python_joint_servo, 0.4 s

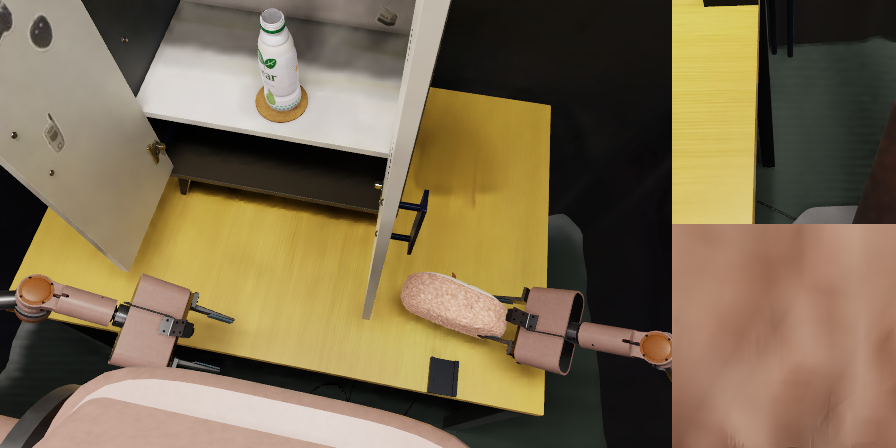R joints 112 -42 -129 -85 97 56 -82, 372 -293 141, 20 71 -68, 98 -16 13, 71. L joints 56 26 -2 -116 52 -22 -82, 205 188 250, 0 -88 -48, -100 0 -1, 78. Camera 68 -43 1132, 41 8 -91, 19 -98 0
right.servo_j([1.952, -0.729, -2.246, -1.489, 1.695, 0.969, -1.423])
right.gripper.move(0.071)
left.servo_j([0.972, 0.460, -0.032, -2.019, 0.910, -0.379, -1.429])
left.gripper.move(0.078)

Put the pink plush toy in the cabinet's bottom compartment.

right.servo_j([1.801, -0.625, -2.216, -1.731, 1.762, 0.956, -1.372])
right.gripper.move(0.048)
left.servo_j([0.973, 0.465, -0.037, -2.019, 0.904, -0.380, -1.425])
